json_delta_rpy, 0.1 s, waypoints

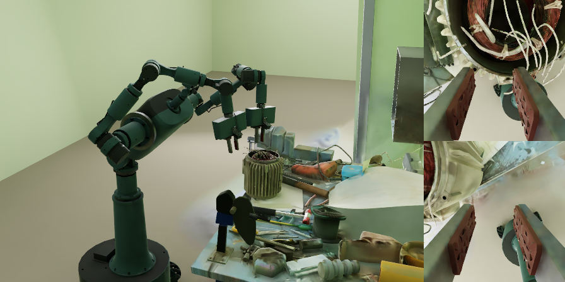R 645 -72 229, 14 6 -99, -45 -89 -12, 27. L 715 74 231, 4 -14 -99, -45 -89 10, 27. Base. Camera 1202 -1682 884, -35 87 -34, 93 38 0

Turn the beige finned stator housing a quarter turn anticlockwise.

{"right": {"position": {"x": 0.2, "y": 0.1, "z": 0.2}, "rotation": {"roll": 0.2, "pitch": -0.3, "yaw": -0.2}, "grip": 0.30}, "left": {"position": {"x": 0.0, "y": -0.1, "z": 0.1}, "rotation": {"roll": -0.3, "pitch": -0.1, "yaw": -0.1}, "grip": 0.30}, "base": {"forward": 14.4, "left": 4.5, "turn_left": 0.0}}
